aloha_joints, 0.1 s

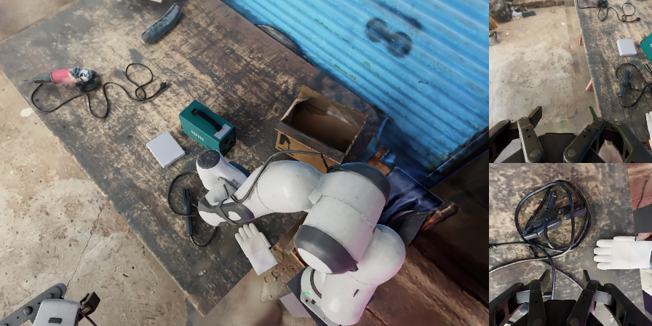R joints 31 6 -16 -143 2 143 108, 433 -168 101, -10 -5 -99, -99 7 10, 64. L joints 5 -65 4 -162 1 125 8, 348 330 401, 48 0 -88, 0 -100 0, 85. Camera 86 7 1222, 35 -27 -90, -60 -80 0
[0.095, -1.130, 0.078, -2.833, 0.015, 2.185, 0.141, 0.97, 0.533, 0.108, -0.272, -2.492, 0.027, 2.491, 1.883, 0.72]

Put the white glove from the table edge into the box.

[0.095, -1.130, 0.078, -2.833, 0.015, 2.185, 0.141, 0.97, 0.522, 0.054, -0.267, -2.567, 0.109, 2.483, 1.831, 0.73]
